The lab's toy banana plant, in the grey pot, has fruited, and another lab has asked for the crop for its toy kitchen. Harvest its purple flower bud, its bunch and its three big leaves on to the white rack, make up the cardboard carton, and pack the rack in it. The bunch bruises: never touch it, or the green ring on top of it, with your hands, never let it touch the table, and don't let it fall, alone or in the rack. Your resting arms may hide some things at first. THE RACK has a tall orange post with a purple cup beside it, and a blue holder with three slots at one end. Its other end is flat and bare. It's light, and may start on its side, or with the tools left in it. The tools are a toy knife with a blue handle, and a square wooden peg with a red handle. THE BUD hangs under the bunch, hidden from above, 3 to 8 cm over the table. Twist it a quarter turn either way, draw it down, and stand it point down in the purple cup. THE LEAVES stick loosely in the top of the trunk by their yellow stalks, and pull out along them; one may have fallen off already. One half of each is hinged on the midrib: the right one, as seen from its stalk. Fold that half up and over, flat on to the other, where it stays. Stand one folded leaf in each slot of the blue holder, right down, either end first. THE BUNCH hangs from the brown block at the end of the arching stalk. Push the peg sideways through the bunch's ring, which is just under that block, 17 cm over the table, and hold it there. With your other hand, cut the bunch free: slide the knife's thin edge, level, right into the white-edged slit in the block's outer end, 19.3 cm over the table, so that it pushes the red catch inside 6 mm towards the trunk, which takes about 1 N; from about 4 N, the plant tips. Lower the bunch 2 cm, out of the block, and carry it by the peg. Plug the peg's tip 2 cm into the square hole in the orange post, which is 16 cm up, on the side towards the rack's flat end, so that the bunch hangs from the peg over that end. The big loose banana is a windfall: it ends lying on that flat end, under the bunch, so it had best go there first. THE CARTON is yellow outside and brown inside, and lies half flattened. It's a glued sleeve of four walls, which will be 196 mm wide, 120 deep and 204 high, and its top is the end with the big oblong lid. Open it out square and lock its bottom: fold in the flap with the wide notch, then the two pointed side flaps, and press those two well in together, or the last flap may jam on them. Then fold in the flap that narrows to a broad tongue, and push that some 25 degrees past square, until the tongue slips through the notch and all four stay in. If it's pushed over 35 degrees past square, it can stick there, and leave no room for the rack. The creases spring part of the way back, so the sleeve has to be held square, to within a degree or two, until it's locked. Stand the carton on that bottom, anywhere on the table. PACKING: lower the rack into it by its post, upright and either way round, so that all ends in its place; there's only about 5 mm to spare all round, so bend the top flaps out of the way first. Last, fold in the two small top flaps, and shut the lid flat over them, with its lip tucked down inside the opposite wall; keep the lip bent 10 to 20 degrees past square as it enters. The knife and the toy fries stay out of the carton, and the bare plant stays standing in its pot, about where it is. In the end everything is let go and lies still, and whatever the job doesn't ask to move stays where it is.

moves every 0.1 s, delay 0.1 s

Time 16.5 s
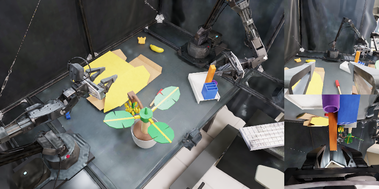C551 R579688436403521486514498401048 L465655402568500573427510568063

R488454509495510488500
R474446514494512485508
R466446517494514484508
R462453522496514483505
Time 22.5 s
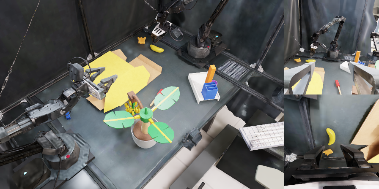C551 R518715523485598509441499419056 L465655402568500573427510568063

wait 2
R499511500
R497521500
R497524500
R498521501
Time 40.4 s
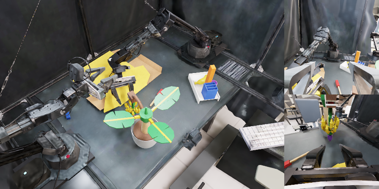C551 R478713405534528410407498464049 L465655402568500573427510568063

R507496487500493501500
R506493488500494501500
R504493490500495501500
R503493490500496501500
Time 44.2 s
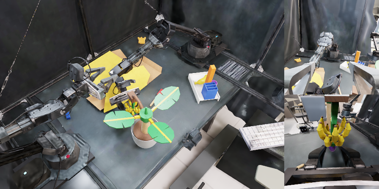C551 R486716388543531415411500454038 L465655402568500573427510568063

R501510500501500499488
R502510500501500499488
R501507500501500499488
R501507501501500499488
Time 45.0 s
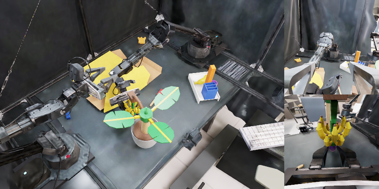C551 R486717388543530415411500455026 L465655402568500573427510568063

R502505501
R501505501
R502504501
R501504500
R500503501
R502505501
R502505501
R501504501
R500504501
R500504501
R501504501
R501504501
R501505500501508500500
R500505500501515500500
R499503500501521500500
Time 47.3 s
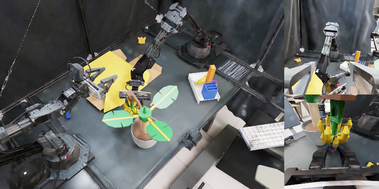C551 R485717388488529405401500512026 L465655402568500573427510568063

R500504502501524498500
R501503502500524498500
R500504503500524497500
R500503502500524497500
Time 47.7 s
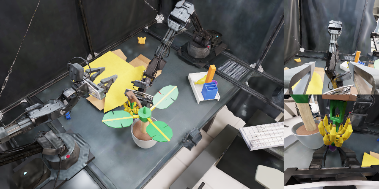C551 R484717388462529412408499539026 L465655402568500573427510568063

R501504503500524497500
R501503503499524497500
R502505504499524496500
R502504504499524496500
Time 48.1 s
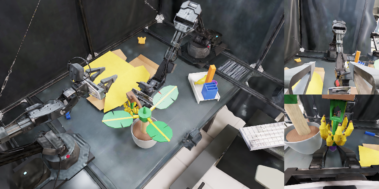C551 R483717388439529426422499563026 L465655402568500573427510568063

R502504503499523497500
R499500503498524498500
R493493502496525500500
R493493500496518500500
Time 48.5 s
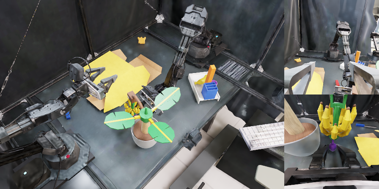C551 R485721389423533445441499581026 L465655402568500573427510568063

R494496500496510500500
R493497500497504501500
R493497499497502502500
R493497499497502502500
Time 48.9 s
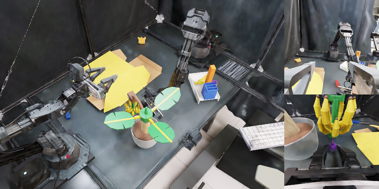C551 R486723390418533453450500587026 L465655402568500573427510568063

R493498499497502502500
R494499499
R495498500
R496499500
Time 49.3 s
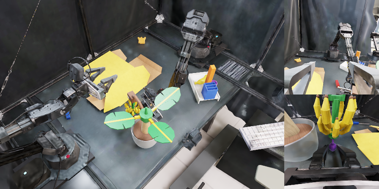C551 R485723389417531453450500587026 L465655402568500573427510568063

R496498501
R496499501
R496499501
R496498500
R497499501
R498499501
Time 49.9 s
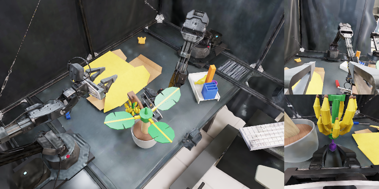C551 R485723389417531453451501587026 L465655402568500573427510568063

R498498501
R498498500
R498498501
R498499501
R498498501
hold
R512499508
R524498516
R535495521500500499500
R542492519499500498500
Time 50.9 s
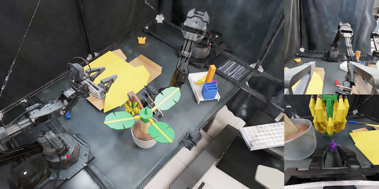C551 R487723393416531455453502588026 L465655402568500573427510568063

R541478517494505496500
R538464517490510494500
R540449513487511493500
R543443509486510493500
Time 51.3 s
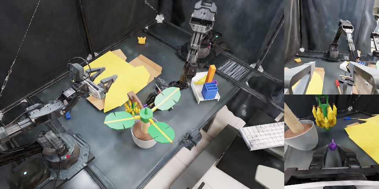C551 R499717400415534460462511592026 L465655402568500573427510568063

R549443504487506495500
R553445500488503496500
R556449497490499497500
R558451496492496498500
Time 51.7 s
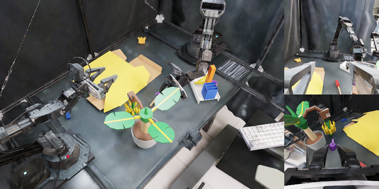C551 R514699402414534462471528592026 L465655402568500573427510568063

R560454496494494499500
R562457497495492499500
R556466498496491500500
R548474500498492501500
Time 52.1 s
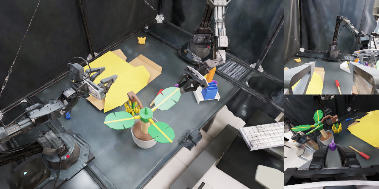C551 R534684400417533455467536587026 L465655402568500573427510568063

R543478501499492502500
R532484501500494502500
R533488503500493502500
R537489505501492503500
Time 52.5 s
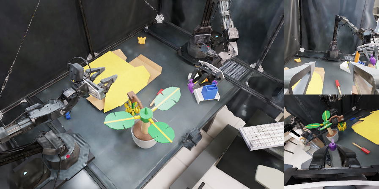C551 R546678400420531448461538584026 L465655402568500573427510568063

R545487505501490503500
R536491504501491503500
R535496507502491503500
R536499510503491504500
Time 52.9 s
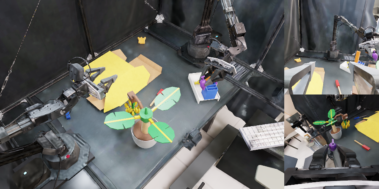C551 R558675402425530442453538580026 L465655402568500573427510568063

R543499512503489505500
R535499509502491504500
R531505512503491504500
R531511516505491505500
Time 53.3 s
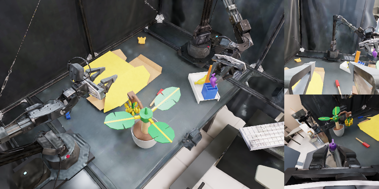C551 R570675405429530436445535576026 L465655402568500573427510568063

R536515520505489506500
R530511515504491505500
R525514517504492505500
R521519521505492506500
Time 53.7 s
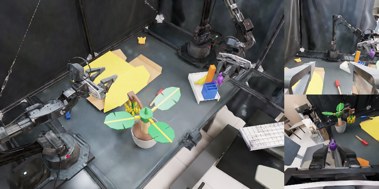C551 R579679411434530431437528572026 L465655402568500573427510568063

R524524526506490507500
R520518520505492506500
R514519521505493506500
R508524525505493507500
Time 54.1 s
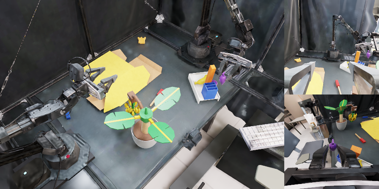C551 R585686418438531427430520568026 L465655402568500573427510568063

R508528529506492508500
R507521523505493507500
R504519520505495507500
R500518518505496506500
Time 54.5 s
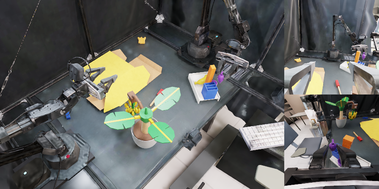C551 R587693426441531425425513565026 L465655402568500573427510568063

R499517517505496506500
R499515515504496506500
R500513513503496505500
R501511511503497505500
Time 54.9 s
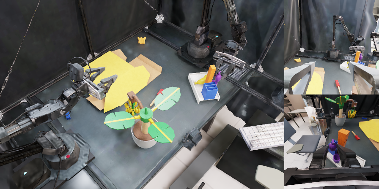C551 R586698431442532425423507563026 L465655402568500573427510568063

R500510509503497505500
R499509509503497505500
R500509509502497504500
R500508508502497504500
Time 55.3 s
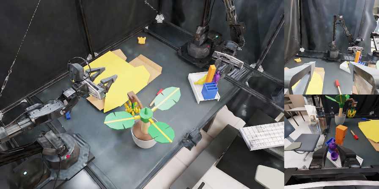C551 R586700434442532425421504562026 L465655402568500573427510568063

R501507507502498504500
R501505505502498503500
R500504503501498503500
R500503502501498503500
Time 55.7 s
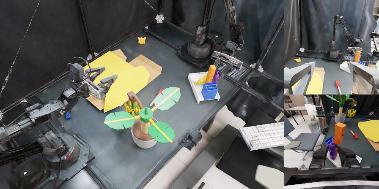C551 R586701435443532425421503561026 L465655402568500573427510568063

R501503502501498503500
R501503502501498503500
R501502502
hold
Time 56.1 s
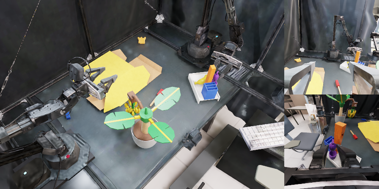C551 R586702436443532424420501560026 L465655402568500573427510568063

hold
hold
hold
R500507500500500500490
R500513500
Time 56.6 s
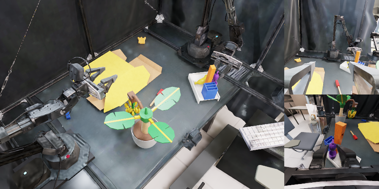C551 R586702436443531424420500560026 L465655402568500573427510568063

R499512501
R500512500
R500511500
R500511500
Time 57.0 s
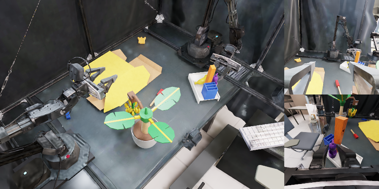C551 R586706436443531424420500560025 L465655402568500573427510568063

R500507500
R500506500
R499508501
R500509500
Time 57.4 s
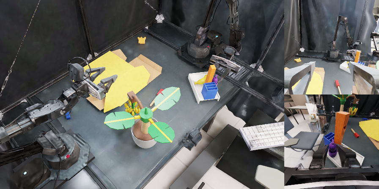C551 R586709436443530424420500560025 L465655402568500573427510568063

R499508501
R499505501
R499503501
hold
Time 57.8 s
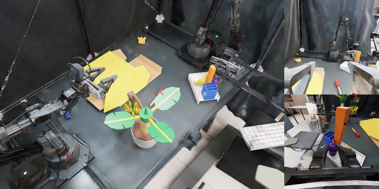C551 R586711436443530424420500560025 L465655402568500573427510568063

hold
R499501501501500500514
R499501501501500499510
R499501501501500499506
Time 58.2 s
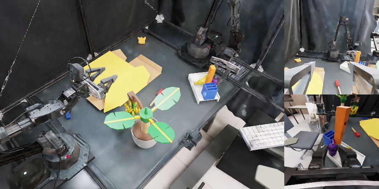C551 R586711436443531424420500560031 L465655402568500573427510568063

hold
hold
hold
hold
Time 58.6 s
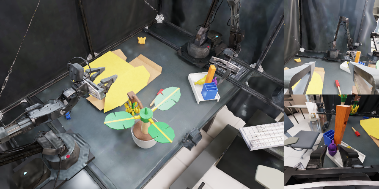C551 R586711436444532424420500559035 L465655402568500573427510568063

hold
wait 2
R505495508
R513490516
R518485518498501499500
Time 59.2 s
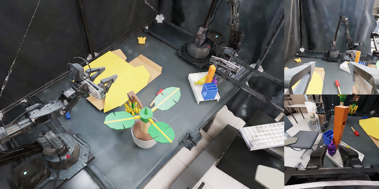C551 R586710437443532424420500560035 L465655402568500573427510568063

R519483517497502499500
R515476503492506495500
R514471491489509492500
R510467483486513489514
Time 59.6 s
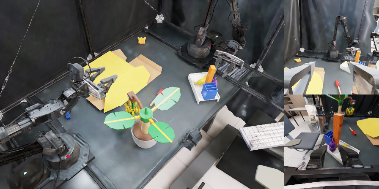C551 R591704442441530425422505563035 L465655402568500573427510568063

R507465480485515488514
R504465478485515488509
R502465478485515488500
R500465478485515488500
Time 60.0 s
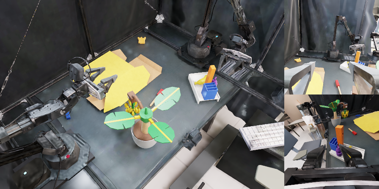C551 R593693435433526431435524572048 L465655402568500573427510568063

R498465478485516488500
R495467476485516488500
R493468475485516488500
R490472473486516489500
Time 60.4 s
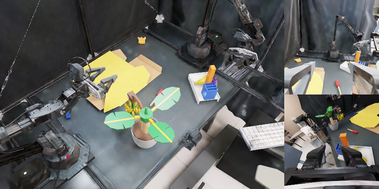C551 R592682428424525440454544577048 L465655402568500573427510568063

R488475471486516490500
R484480468486516490500
R481482465486517490500
R479487464487515491500
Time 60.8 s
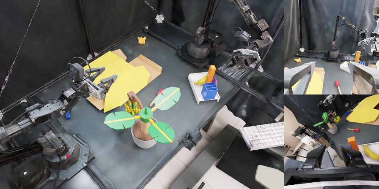C551 R587675419417527452476561576048 L465655402568500573427510568063

R477491463487514492500
R482493470490511494500
R480497470490510494500
R478500468490509495500
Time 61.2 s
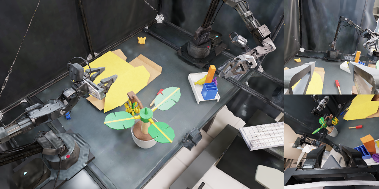C551 R579673409412529463494571570048 L465655402568500573427510568063

R475501467489510495500
R472502467489510495500
R471504468489510495500
R470504468489509496500
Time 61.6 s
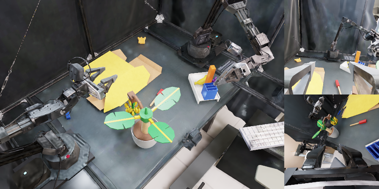C551 R570675399410531471507579561048 L465655402568500573427510568063

R479502477492506497500
R478501478492506498500
R474502477490508497500
R469504474489509497500
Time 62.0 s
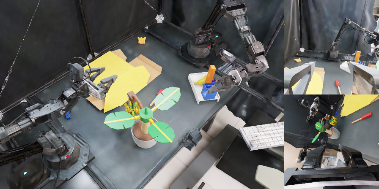C551 R562678392408533477516583553048 L465655402568500573427510568063

R463502476487511497500
R465501479488510498500
R471499483489509498500
R479497486491506499500
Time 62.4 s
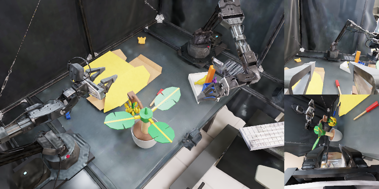C551 R550681385407534485525588540048 L465655402568500573427510568063

R483495489492505499500
R486494491492504499500
R487493492493504500500
R488494493494504500500
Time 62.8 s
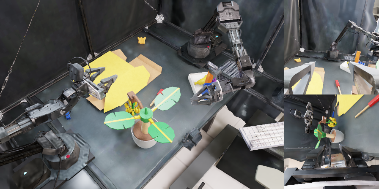C551 R544682383407534488529590531048 L465655402568500573427510568063

R489493493494503500500
R490493494494503500500
R490493494495503500500
R491493494495503500500
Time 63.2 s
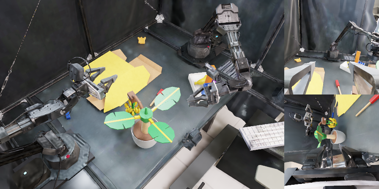C551 R541682381406534491531592526048 L465655402568500573427510568063

R492493495495502500500
R495493496496501500500
R497493496
R498492496
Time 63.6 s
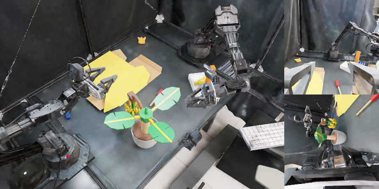C551 R539682381406534492532592523048 L465655402568500573427510568063

R498492496
R498492496
R499494497
R499496498
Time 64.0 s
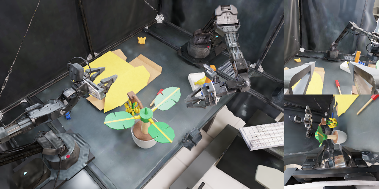C551 R539681380406534492532592522048 L465655402568500573427510568063

R500497499
hold
hold
hold
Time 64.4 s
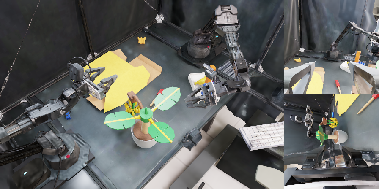C551 R538680380406534491531593521048 L465655402568500573427510568063

hold
R487503499
R474507498
R466511498
R465513499
R477503498
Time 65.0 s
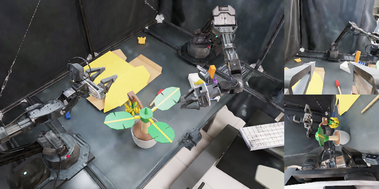C551 R530682379406534491532593520048 L465655402568500573427510568063

R487493497
R494486495
R495483495
R493484498
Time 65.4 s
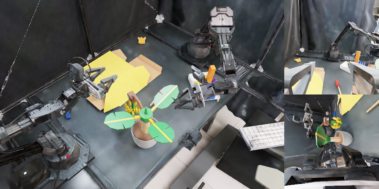C551 R526679377406534491531593520048 L465655402568500573427510568063

R491486501
R491487501
R492484501
R490483504
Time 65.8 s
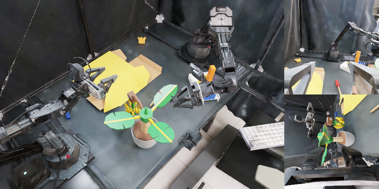C551 R524676376406534491531593521048 L465655402568500573427510568063

R490484505
R489484508
R488483510
R488486514
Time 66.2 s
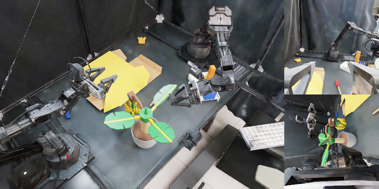C551 R521674377406534491531592522048 L465655402568500573427510568063

R490491516
R493494517
R495495518
R496496519
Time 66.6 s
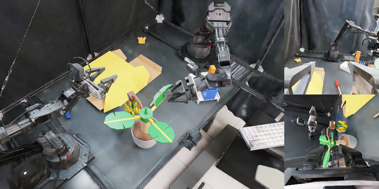C551 R519672381406534491532592522048 L465655402568500573427510568063

R497497519
R502494518
R504492517
R504492513
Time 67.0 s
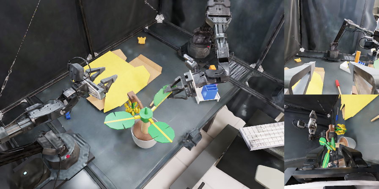C551 R518672386406534491532592522048 L465655402568500573427510568063

R507493510
R507493509
R509493508
R510492507
